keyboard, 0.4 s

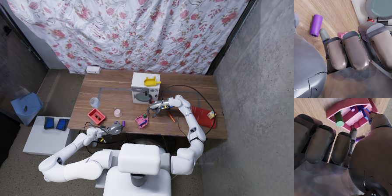R 65 1265 579, -17 91 -39, 72 -15 -67, 31, tips -63 -141 232, -63 -182 231, -25 -141 141, -5 -144 132, 11 -151 128. L -236 1323 508, -6 59 80, 97 -15 18, 38, tips -72 140 217, -75 192 221, -35 149 126, -21 153 116, -2 162 108. Camera 1383, 2 86 52, 100 -2 0

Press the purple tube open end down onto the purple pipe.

R> z3 L> d4 f22 s16 i4 e10 j8 x1
